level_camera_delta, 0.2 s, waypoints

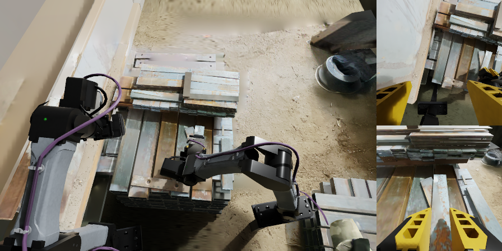R 31 845 386, 15 53 83, 99 -2 -16, 28. L -258 595 335, -9 89 45, 98 1 18, 93. Camera 889, 0 86 50, 100 0 0

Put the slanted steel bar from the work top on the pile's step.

R501509497500500502499 L500500500
